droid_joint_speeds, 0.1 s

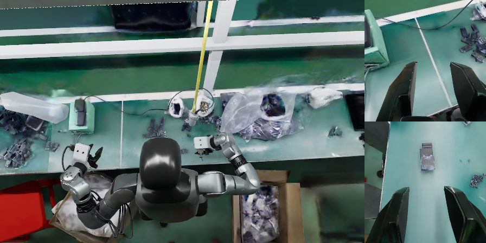R joints -13 -52 16 -19 2 11 73, 172 -115 51, -6 65 -76, 100 8 -2, 35. L joints 24 40 80 -48 -36 71 -67, 152 286 196, 77 -28 -57, -33 -95 2, 35. Camera -46 -40 1170, 30 -1 -96, -2 -100 1

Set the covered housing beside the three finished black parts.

[0.25, -0.15, -0.40, 0.18, 0.21, -0.26, 0.09, 0.56, 0.00, 0.00, 0.00, 0.00, 0.00, 0.00, 0.00, 0.59]
